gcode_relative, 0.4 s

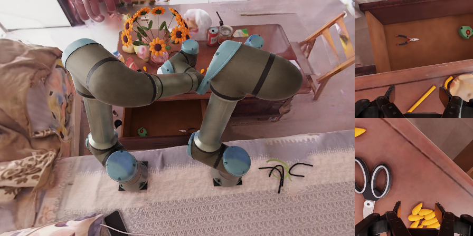R 564 -326 511, 23 14 -96, -62 79 -3, 63. L 483 -66 510, 4 2 -100, 15 99 3, 78. Camera -191 3 1409, 47 0 -89, -5 -100 -2

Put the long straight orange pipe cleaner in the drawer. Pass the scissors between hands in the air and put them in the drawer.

T1 G91 G1 X72.4 Y-57.6 Z-13.2 A3.0 B-1.7 C-9.3 S62.4
T2 G91 G1 X89.0 Y15.1 Z-5.0 A2.6 B-6.3 C6.4 S78.1
